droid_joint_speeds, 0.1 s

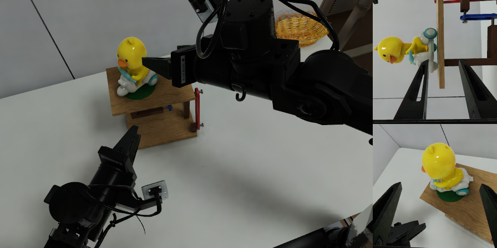R joints 40 105 -101 17 -3 27, 373 -32 307, 75 55 -35, 41 -82 -40, 80. L joints -42 104 -27 -76 -2 89, 322 56 181, 75 -66 -1, 0 1 -100, 33. Camera 57 43 660, 46 -16 -87, -33 -94 0

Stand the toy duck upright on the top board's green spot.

done
